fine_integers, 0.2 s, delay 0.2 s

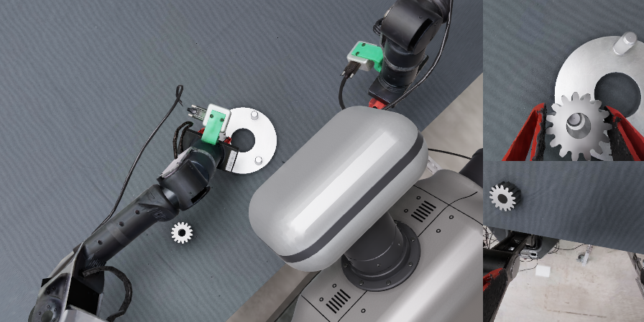R 175 -274 176, -20 2 -98, 18 -98 -6, 96. L 360 -6 59, 25 -50 -83, -90 -44 0, 42. Camera 151 125 1207, 12 -12 -99, -69 -72 0
17497,-27416,17575,-30705,-2924,3073,9593,36028,-614,5865,23301,-14480,7111,4222

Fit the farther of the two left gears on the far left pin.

17488,-27416,17570,-30704,-2924,3078,9660,35959,-624,5348,23310,-14489,7157,0
